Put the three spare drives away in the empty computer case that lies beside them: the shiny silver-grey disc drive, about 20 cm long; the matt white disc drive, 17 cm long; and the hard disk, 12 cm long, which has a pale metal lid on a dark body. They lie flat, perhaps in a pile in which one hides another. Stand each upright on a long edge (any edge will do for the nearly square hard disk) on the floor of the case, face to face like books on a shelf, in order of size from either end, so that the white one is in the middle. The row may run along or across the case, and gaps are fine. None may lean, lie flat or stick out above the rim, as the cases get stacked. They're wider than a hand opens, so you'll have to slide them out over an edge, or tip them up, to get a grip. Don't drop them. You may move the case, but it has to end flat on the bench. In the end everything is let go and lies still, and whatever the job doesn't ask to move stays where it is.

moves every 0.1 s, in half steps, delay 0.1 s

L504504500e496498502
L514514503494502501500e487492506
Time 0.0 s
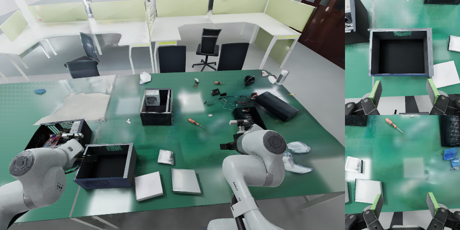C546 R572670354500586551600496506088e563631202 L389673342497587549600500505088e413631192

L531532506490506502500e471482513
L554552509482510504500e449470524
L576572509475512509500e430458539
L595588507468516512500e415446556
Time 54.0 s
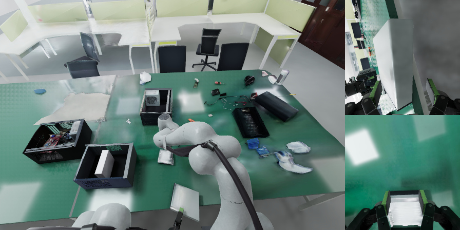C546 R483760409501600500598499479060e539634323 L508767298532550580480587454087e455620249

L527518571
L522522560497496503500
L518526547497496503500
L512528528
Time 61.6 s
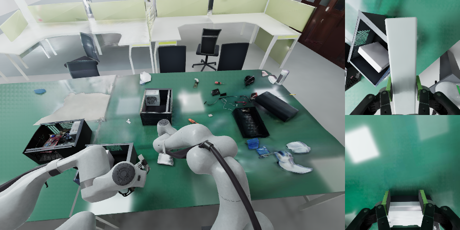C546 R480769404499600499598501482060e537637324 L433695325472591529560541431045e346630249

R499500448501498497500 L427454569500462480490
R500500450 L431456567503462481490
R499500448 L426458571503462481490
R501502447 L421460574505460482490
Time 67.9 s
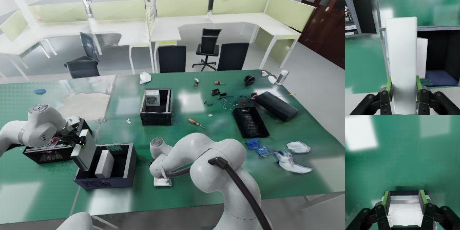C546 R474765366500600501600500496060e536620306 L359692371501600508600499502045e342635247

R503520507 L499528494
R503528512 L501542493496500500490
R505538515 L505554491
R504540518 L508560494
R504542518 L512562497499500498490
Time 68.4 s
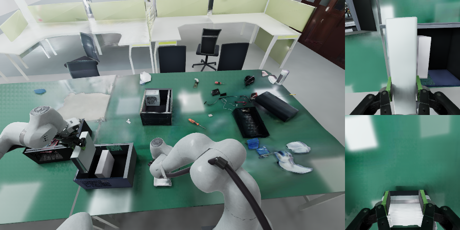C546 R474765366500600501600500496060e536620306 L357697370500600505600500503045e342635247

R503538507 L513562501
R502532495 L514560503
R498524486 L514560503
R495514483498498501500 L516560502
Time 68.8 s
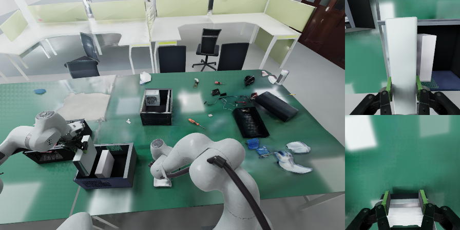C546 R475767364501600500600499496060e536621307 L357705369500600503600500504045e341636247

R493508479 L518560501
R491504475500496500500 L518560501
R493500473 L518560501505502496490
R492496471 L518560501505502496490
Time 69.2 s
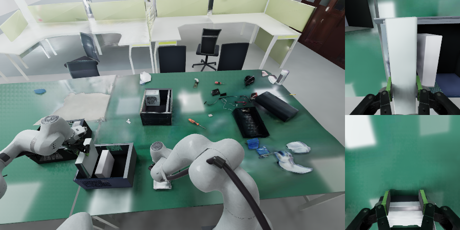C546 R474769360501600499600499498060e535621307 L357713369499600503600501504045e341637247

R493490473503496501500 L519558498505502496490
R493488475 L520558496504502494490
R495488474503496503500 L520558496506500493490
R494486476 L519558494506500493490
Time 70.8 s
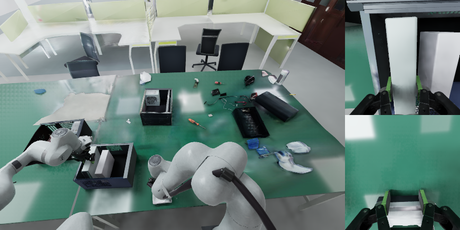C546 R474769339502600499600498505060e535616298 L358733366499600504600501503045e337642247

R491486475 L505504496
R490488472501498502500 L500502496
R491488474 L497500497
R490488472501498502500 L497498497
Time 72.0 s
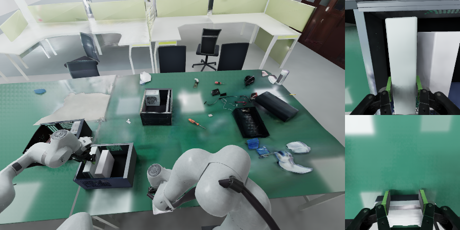C546 R475768326503600499599497510060e536613292 L359734366501600505600499503045e336643246

R484486487
R483486490502500506500
R483486496
R484486503
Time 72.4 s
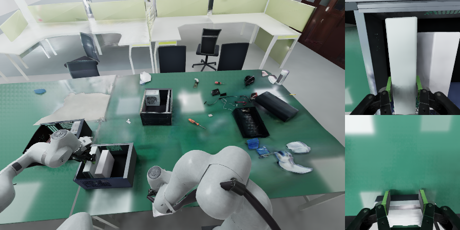C546 R475768323503600499599497510060e536612290 L359733366501600506600499503045e337643246

R483486507
R482486510
R482486510
R482486510
R482486510
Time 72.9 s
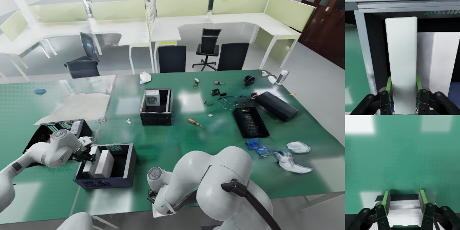C546 R475768322502600500599498510060e536612290 L359733366501600506600499503045e337643246

R487490510
R491494510
R496498511
R498500510
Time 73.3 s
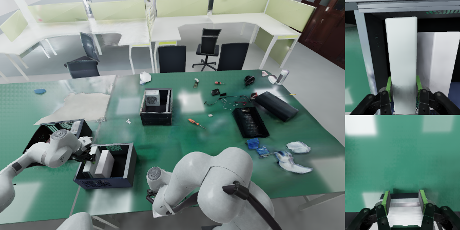C546 R474766322501600501600499509060e536611288 L359733366501600506600499503045e337643246

R499502507
R499502507
R499502507
R501504506
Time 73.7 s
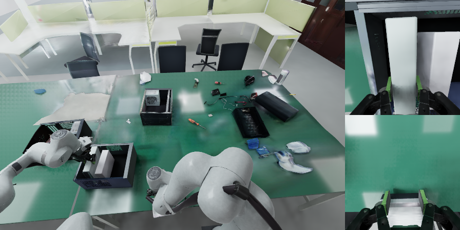C546 R473766323500600501600500510060e537611288 L359733366501600506600499503045e337643246

R502504506
R503504503
R503504501
R502504499
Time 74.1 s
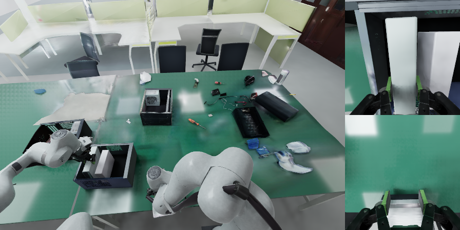C546 R473766323500600501599500510060e537611288 L359733366501600505600499503045e337643246

R500504500
R500504500
R500504500
R499504498
R499504498
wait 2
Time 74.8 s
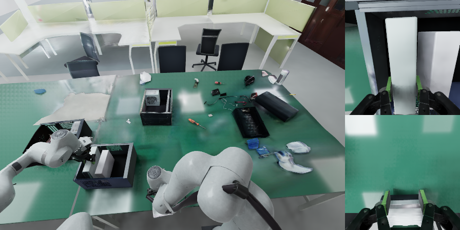C546 R473766323500600500600500510060e536611289 L359734366500600505600499502045e337643246

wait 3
L503506501
L503512501497498499490
L503514501
L503520501
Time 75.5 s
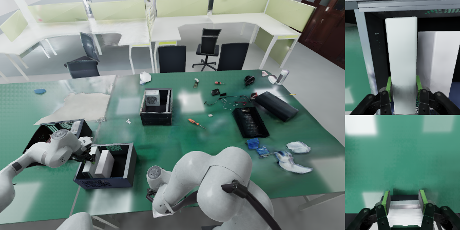C546 R473767323500600500600500510060e536612289 L359734366500600505600499502045e337643246

L502524504
L502520506
L503520507
L502520510
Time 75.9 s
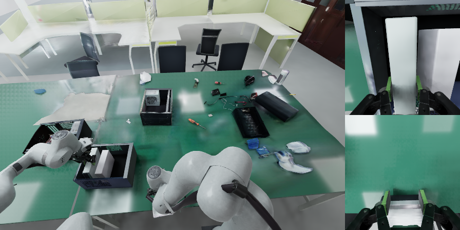C546 R473767323500600500600500510060e536612289 L359735365501600504600499503045e337643246

L503518512
L501516513
L501512513
L499510513
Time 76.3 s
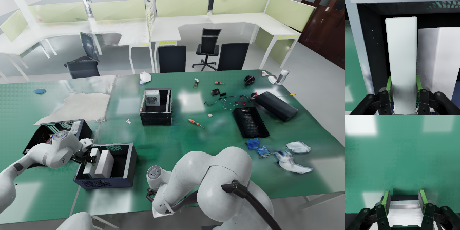C546 R473767323500600500600500510060e536612289 L359737364501600503600499503045e336643246

L500510515
L501508513
L500506511
L500506511
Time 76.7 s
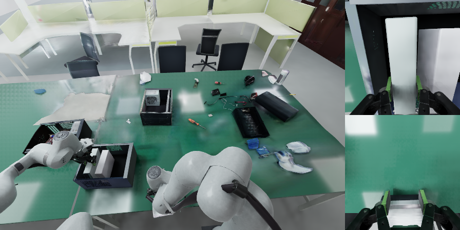C546 R473767323500600500599500510060e536612289 L359737365501600503600499502045e336643247

L500506511
L500506511
L500506509
L501506506
L500504504
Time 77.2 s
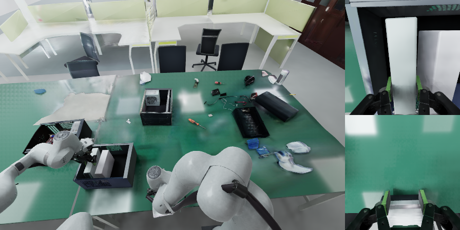C546 R473767323500600500600500510060e536612289 L359737365500600504600499503045e336643247

L500506504
L500506504
L500506504
L500506504
L500506504
L500506504
L500506504
L500506504
L500506504
L500506504502500499516
L500506504502500499517
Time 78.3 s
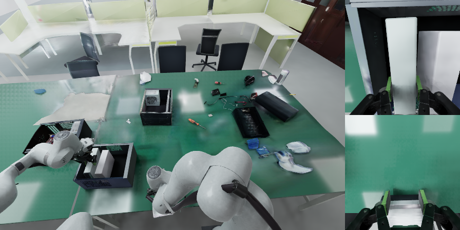C546 R473767323500600500600500510060e536612289 L359737365500600504600499503045e336643247

L500506504502500499517
L500506500499500498512
L498504490
L497502488
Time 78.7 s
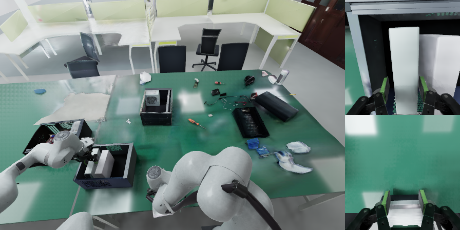C546 R473767323500600500600500510060e536612289 L359738367501600506600499503061e336644248

L499500487
L499500487
L500500489
L500498491
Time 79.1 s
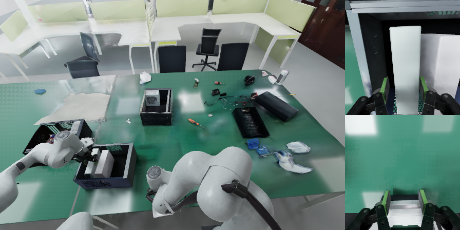C546 R473767323500600500600500510060e536612289 L359738367500600505600499503061e336644248

L501498493
R499490522 L502494495
R498480545 L503492497
R495458563 L504488498
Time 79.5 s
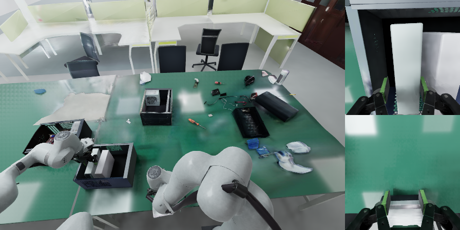C546 R473766324501600500600499510060e537611289 L359738366500600504600500504061e336644248

R488440573 L504484498
R485440561 L506482498
R500432561 L506464498
R516428563496498502500 L504446498
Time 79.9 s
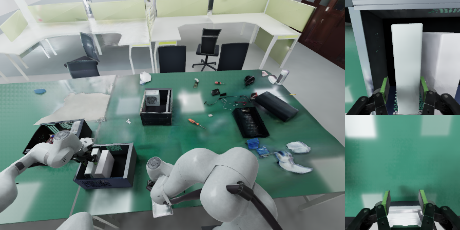C546 R474759335502600502599498510060e540610288 L359737366500600504600500504061e336643248

R539440564 L504424498
R554452564497496503500 L502410499
R552468554497496503500 L501416497
R553478547495496504500 L510416493500506500526
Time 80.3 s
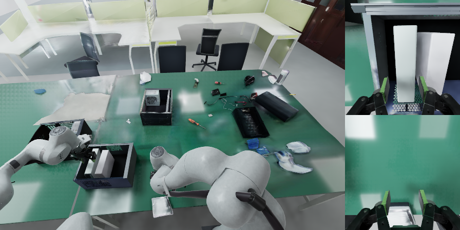C546 R480751345502600502599497513060e544608284 L359727366501600504600499505061e338642246

R553484542495496504500 L523416488500506500526
R556484543495496504500 L532414484500506500525
R559482544 L552430475500512504513
R559480546497498503500 L566450467500518509500
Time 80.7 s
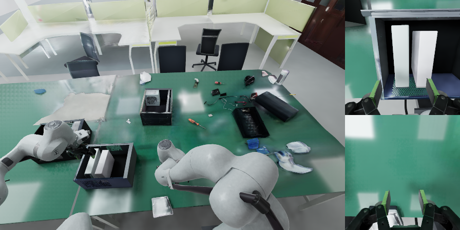C546 R490748352503600501599497516060e547607283 L362714365501600505600499504087e339639243

R557480547498498505500 L580470459499522513500
R538484532 L567490462498518510500
R536484532498498505500 L569502459498518512500
R539484533498496505500 L571510458499518513500
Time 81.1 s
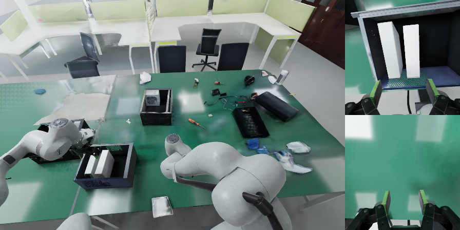C546 R499746359503600501598497517060e549607283 L372708361496600505600505495087e341637242

R546482541498496505500 L582510453498522516500
R535484535496498506500 L567510462499516513500
R537484541496498506500 L568510462501518517500
R536482543496498506500 L570510461502520519500
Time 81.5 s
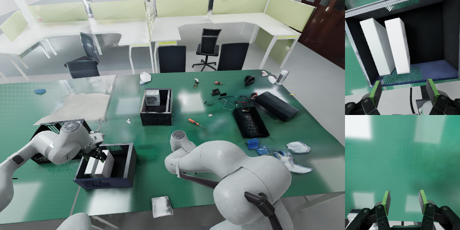C546 R507744364503600501598497519060e551606282 L383709356491599506598510484087e342636241

R543482549498498505500 L578510459502522521500
R531486541498498505500 L560510467504518518500
R534486542498498505500 L564510468504518520500
R539484544496498506500 L567510469504522520500e524472509
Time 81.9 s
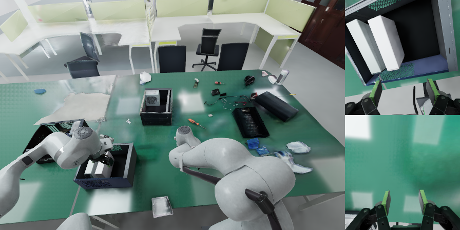C546 R514742370503600502598497521060e552606283 L394709350485599508595517474087e344634240

R546484552496498506500 L580510468506526524500
R534488542496498506500 L563510475506520519500
R515494530498500505500 L568512475506520519500
R494500516496500506500 L571514473507522521500
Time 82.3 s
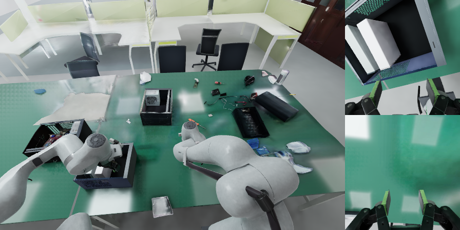C546 R522739376503600501597497522060e554606284 L403709345478597512590525464087e346632241

R484504509496500506500 L580512469509526520500
R483504507496500506500 L590514465512528523500
R484504509498500505500 L591516463512530523500
R484506509 L586518463512530523500
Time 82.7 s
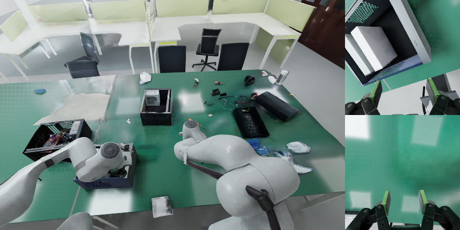C546 R523739376502600501597497522060e554606284 L415710340472594518582534455087e347629245

R488508507 L584522463514530522500
R491508504 L584524461514532522500
R495508504 L582524462515530520500
R499504503 L584526461517532519500
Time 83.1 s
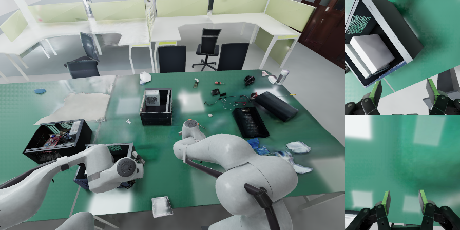C546 R521739377501600500597499522060e554607285 L427712333466590528571544445087e351625250

L585530461517532519500
L581532460516532517500
L582536458518532516500e564454551
L581538456520532515500
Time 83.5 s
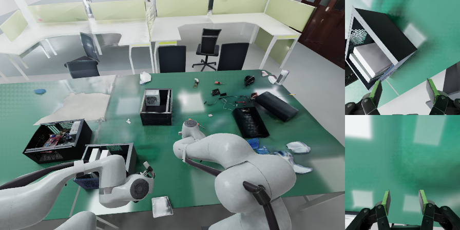C546 R521740378501600500597499522060e554607286 L438714326464584539558553439087e356621255

L580540454520532515500
L579542450520532515500
L576546449522532515500
L575548448522532515500
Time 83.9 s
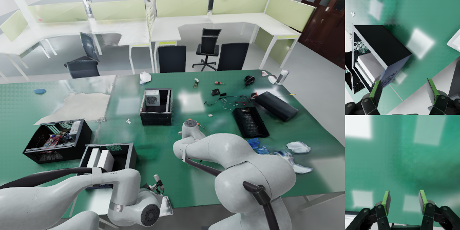C546 R521740378501600500597499522060e554607286 L448718318465578551545562436087e365615261

L573554447521532513500
L571556443521532513500
L568560442521532513500
L552548458515524509500
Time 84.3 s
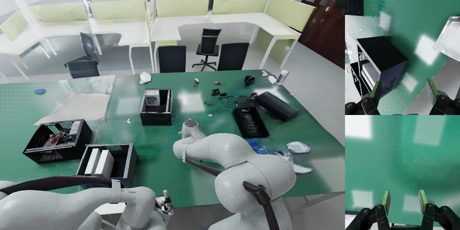C546 R521740378501600500597499522060e554607286 L458724309469571563532571437087e378609263

L552550458515524509500
L557550456516524506500
L566552447518528505500
L556544458515522504500
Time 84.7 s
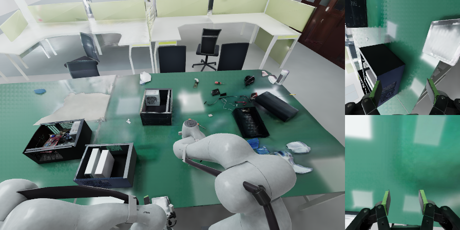C546 R521740378501600500597499522060e554607286 L464730302474565572522576439087e393605261

L554556459516522506500
R500502496 L556568463516522506500
R502502495 L559580459516524506500
R502502495 L547568468511518506500
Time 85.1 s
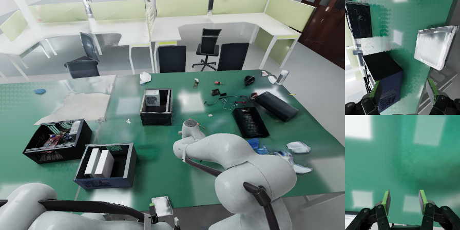C546 R521740378501600500597499522060e554607286 L471736295481559579514581443087e408604257

R502502495 L537580480511518506500
L531592491511518504500
L525600498510518502500
L517588499508514503500
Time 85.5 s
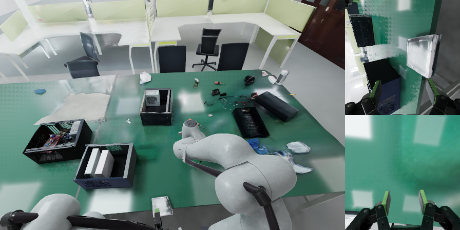C546 R521740377501600500597499522060e554607286 L476745292487553584508585447087e425606251

L512582502506508504500
L509572505503506503500
L507566506
L505558507
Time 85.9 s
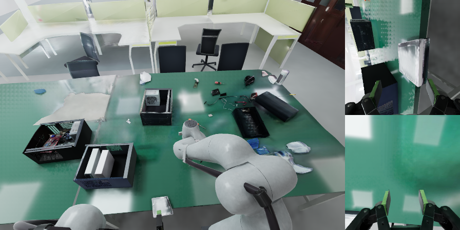C546 R521740377501600500597499522060e554607285 L477755292489550586505587450087e439610246

L501552508
L501546508
L500542509
L498540510
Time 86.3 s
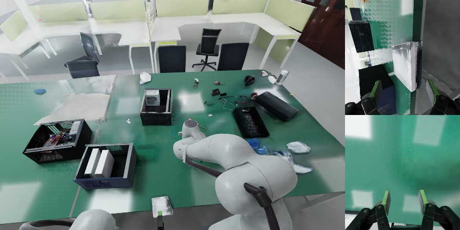C546 R521740377501600500597499522060e554607285 L477760293490549587505587451087e445614244

L498540510
L497540512
L497534512
L496528511
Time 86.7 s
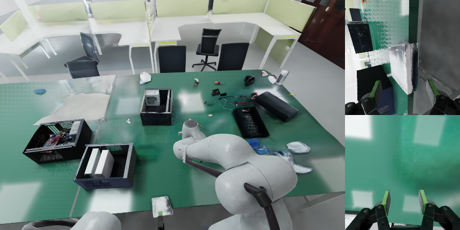C546 R521740377501600500597499522060e554607285 L478763293491549587505587451087e448616243

L496524511
L495520509
L495520509
L495520509
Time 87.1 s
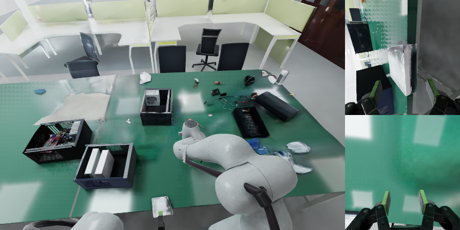C546 R521740377501600500597499522060e554607285 L478764293491549587504587451087e450617243

L492516508
L493512505
L496506502
hold
